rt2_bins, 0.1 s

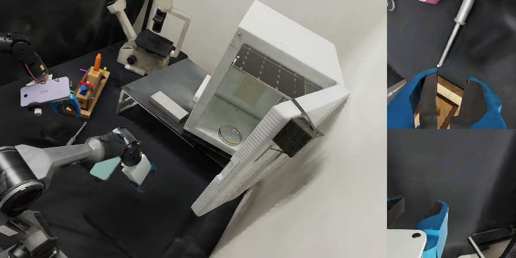R 342 -361 92, 48 -12 -87, 87 18 46, 52. L 378 37 71, 32 -32 -89, -64 62 -45, 35. Camera -174 -509 867, 74 13 -66, 47 -80 37

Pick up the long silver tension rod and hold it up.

0 128 128 128 128 128 128 165 127 124 128 136 124 118 198
